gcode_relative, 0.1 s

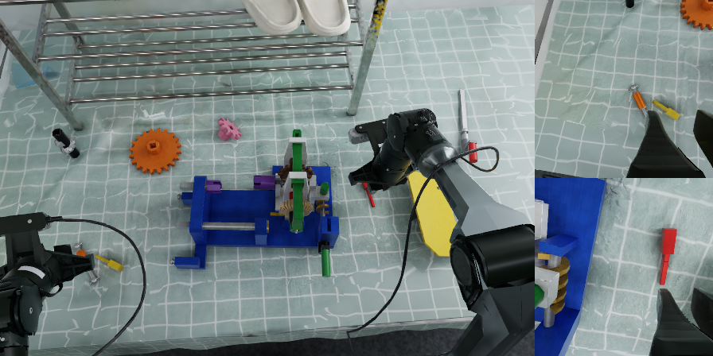R 354 -235 71, -1 1 -100, 20 -98 -1, 22. L 206 333 203, 56 17 -81, 13 -99 -11, 33. Camera -8 -1 899, 43 -1 -90, -5 -100 -1

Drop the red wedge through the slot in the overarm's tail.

T1 G91 G1 X-0.4 Y-0.1 Z-1.7 A-0.1 B0.0 C0.0 S21.3
T2 G91 G1 X0.0 Y0.0 Z0.0 A0.0 B0.0 C0.0 S33.2
